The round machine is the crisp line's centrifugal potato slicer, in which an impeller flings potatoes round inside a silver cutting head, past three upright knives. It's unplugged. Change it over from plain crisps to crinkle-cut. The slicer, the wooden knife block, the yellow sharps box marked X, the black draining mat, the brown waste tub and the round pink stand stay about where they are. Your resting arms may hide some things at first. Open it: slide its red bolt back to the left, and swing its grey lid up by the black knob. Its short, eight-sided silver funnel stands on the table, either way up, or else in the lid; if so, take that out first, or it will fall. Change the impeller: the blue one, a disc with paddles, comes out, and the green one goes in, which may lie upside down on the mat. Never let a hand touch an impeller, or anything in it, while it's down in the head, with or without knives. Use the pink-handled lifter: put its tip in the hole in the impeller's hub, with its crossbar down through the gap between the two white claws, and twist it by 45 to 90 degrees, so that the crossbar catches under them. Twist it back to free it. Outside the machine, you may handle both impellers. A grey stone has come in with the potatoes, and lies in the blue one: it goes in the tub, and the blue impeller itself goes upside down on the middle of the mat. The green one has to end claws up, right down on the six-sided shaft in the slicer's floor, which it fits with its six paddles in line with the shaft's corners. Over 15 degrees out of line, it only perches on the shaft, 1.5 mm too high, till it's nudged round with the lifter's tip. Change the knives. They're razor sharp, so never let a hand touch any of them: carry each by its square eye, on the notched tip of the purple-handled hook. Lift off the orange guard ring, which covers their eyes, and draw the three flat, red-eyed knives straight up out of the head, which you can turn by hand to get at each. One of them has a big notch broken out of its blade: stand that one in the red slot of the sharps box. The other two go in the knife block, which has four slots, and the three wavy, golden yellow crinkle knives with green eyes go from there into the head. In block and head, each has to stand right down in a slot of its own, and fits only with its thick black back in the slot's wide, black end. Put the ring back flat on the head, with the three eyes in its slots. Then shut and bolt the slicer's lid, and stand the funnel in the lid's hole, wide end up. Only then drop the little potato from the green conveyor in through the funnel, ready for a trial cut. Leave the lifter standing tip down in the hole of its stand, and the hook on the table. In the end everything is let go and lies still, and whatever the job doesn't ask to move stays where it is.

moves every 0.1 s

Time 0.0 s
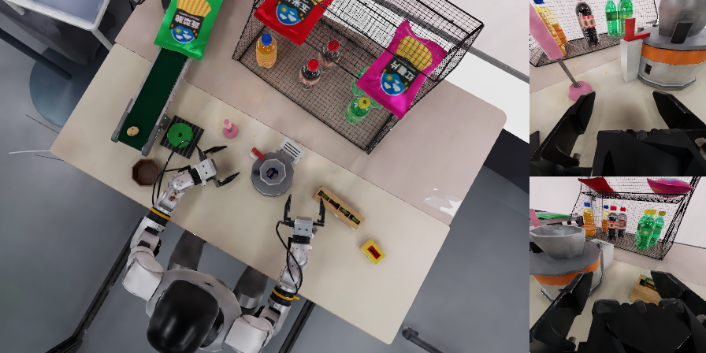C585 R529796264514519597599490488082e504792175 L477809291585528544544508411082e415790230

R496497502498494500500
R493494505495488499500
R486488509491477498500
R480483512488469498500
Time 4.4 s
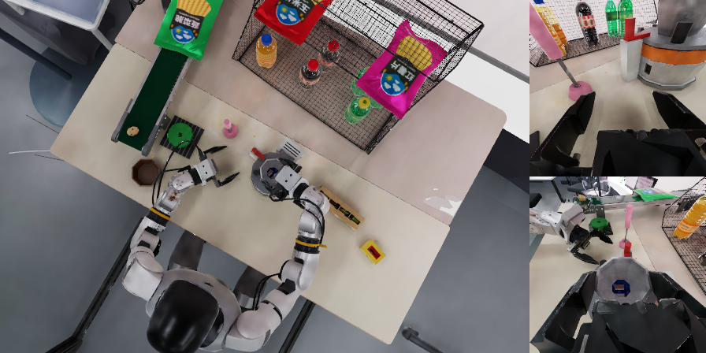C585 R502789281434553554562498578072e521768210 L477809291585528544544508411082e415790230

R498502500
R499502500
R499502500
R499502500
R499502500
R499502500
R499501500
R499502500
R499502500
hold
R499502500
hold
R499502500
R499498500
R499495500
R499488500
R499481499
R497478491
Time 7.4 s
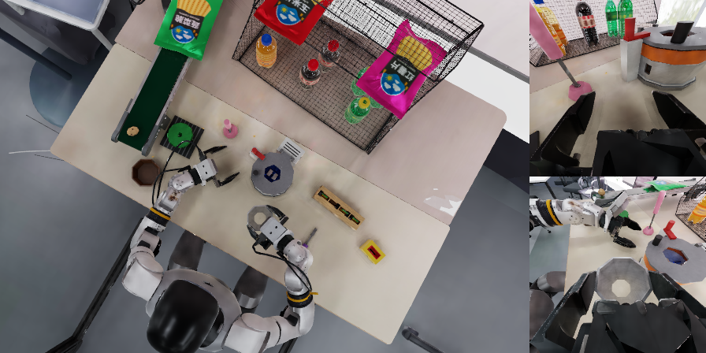C585 R493791248439553558569501572072e522782178 L477809291585528544544508411082e415790230

R498507479
R499512475
R498520467500501499490
R499510479
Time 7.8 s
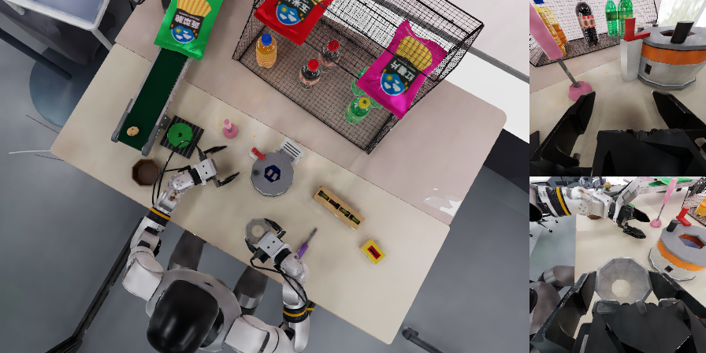C585 R491796239439553559570501572072e518783166 L477809291585528544544508411082e415790230

R499508482
R500510483
R499513480
R500510484
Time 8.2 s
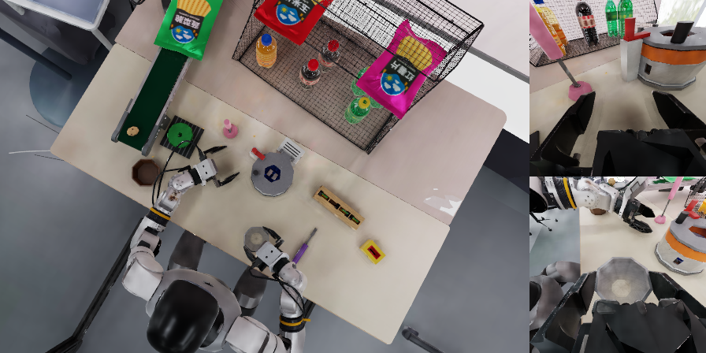C585 R490800233439552560570499572072e515782159 L477809291585528544544508411082e415790230

R500509487
R501506491
R501507495
R502509496
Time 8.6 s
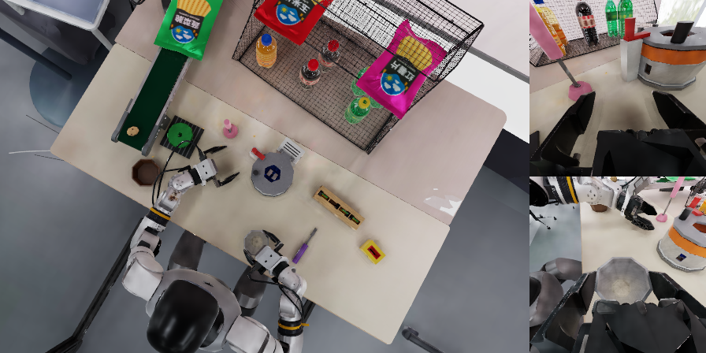C585 R491801231440552560570497572072e513781156 L477809291585528544544508411082e415790230

R502511496
R499511496
R499510496
R499510496
